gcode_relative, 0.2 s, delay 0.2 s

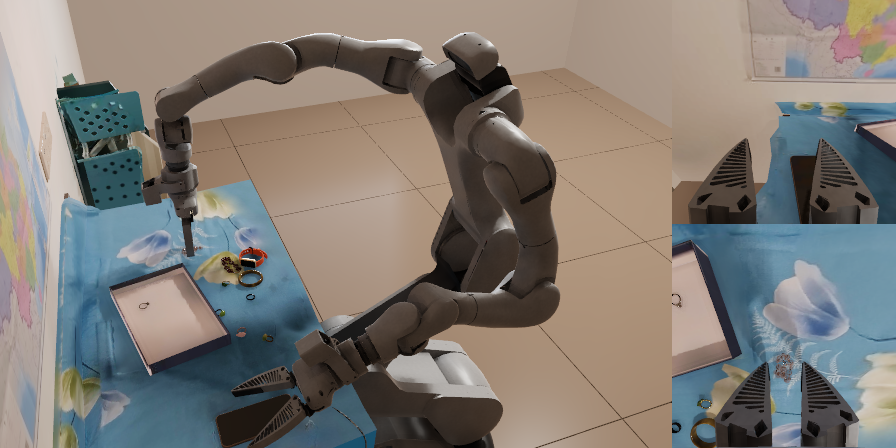R 432 -334 25, 0 0 -100, -9 -100 0, 58. L 424 336 95, 93 0 -38, 0 -100 0, 119. Base. Camera 525 1131 1060, -27 -78 -56, -94 33 0

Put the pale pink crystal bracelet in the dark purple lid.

T1 G91 G1 X0.8 Y-0.2 Z-2.3 A0.0 B0.0 C0.0 S60.4
